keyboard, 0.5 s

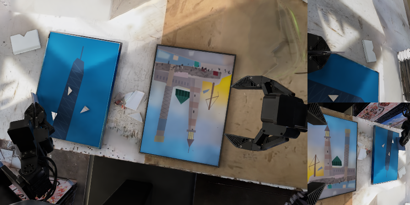R 101 641 24, -67 74 11, 16 0 99, 103. L -440 782 38, -36 60 71, 93 29 22, 5. Camera 850, -10 99 7, 99 10 0

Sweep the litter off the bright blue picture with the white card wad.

L> d20 r7 w13 i1 e3 x5
